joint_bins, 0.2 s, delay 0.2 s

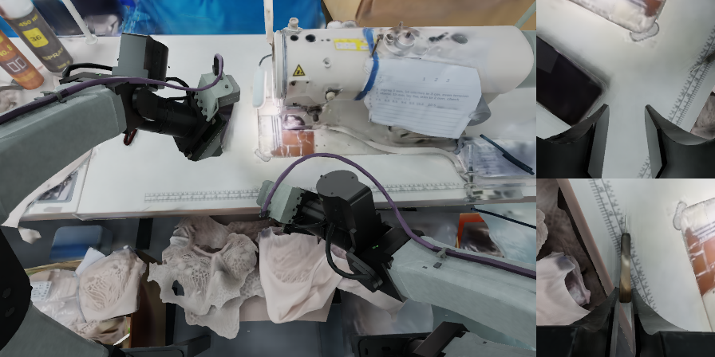R joints 34 85 24 26 -9 -39, 288 -51 26, 58 58 -58, 82 -37 44, 11. L joints -10 107 76 -31 35 45, 401 100 81, 28 -63 -72, -90 -43 3, 36. Camera 79 14 575, 43 -4 -90, -5 -100 2

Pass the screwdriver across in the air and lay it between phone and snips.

137 137 136 122 127 116 0 128 133 139 104 137 155 105
